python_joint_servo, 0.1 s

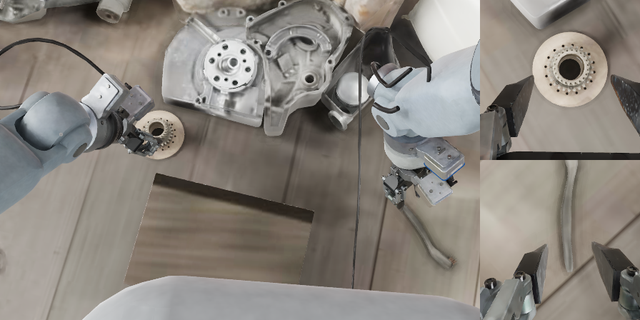R joints 20 84 -138 67 -53 38 4, 366 -260 56, -25 -23 -94, -66 75 0, 41. L joints 35 -41 35 -81 -46 34 7, 460 217 70, 33 -27 -91, -64 -77 0, 70. Camera 90 20 1186, 28 2 -96, 8 -100 0
right.servo_j([0.351, 1.471, -2.410, 1.167, -0.922, 0.664, 0.070])
right.gripper.move(0.041)
left.servo_j([0.619, -0.717, 0.604, -1.411, -0.799, 0.594, 0.122])
left.gripper.move(0.070)

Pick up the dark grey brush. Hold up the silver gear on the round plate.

right.servo_j([0.332, 1.473, -2.409, 1.141, -0.933, 0.673, 0.088])
right.gripper.move(0.032)
left.servo_j([0.616, -0.731, 0.610, -1.390, -0.795, 0.586, 0.124])
left.gripper.move(0.060)
